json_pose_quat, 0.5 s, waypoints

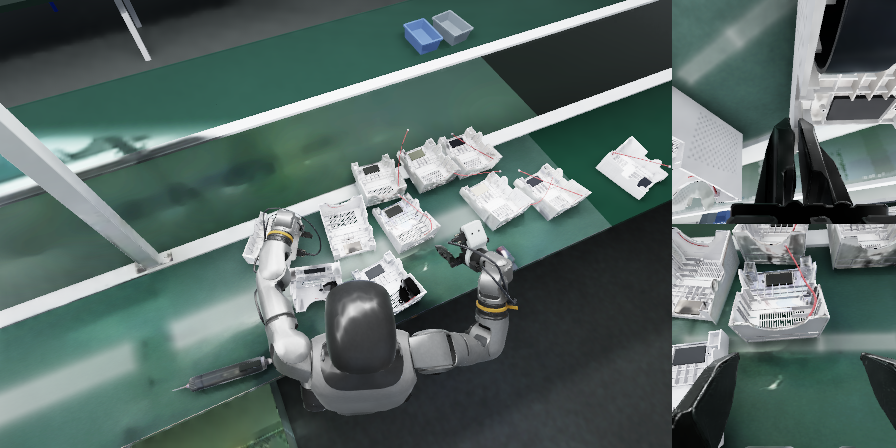R 298 -277 164, 72 31 -62, 36 -93 -5, 82. L 414 152 54, 37 -3 -93, 22 97 5, 3. Camera -120 49 1053, 48 -2 -87, -5 -100 -1
{"right": {"position": [0.298, -0.277, 0.164], "rotation": [0.102, -0.886, -0.157, -0.424], "gripper": 0.082}, "left": {"position": [0.414, 0.152, 0.054], "rotation": [0.190, 0.116, 0.975, 0.005], "gripper": 0.003}}

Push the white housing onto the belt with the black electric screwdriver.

{"left": {"position": [0.410, 0.158, 0.063], "rotation": [0.184, 0.119, 0.975, 0.024], "gripper": 0.038}}
